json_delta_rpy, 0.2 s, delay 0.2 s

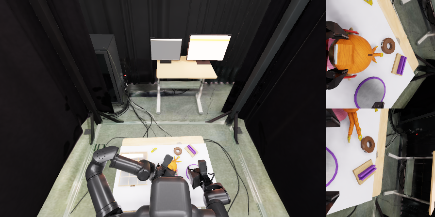R 364 -237 151, 82 8 -57, 12 -99 3, 105. L 345 -35 152, 51 -37 -77, -60 -80 -1, 56. Camera -42 38 1211, 68 -4 -73, -3 -100 2

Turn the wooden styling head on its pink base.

{"left": {"position": {"x": -2.8, "y": -2.0, "z": -1.1}, "rotation": {"roll": -0.3, "pitch": 0.1, "yaw": 4.3}, "grip": 0.72}}
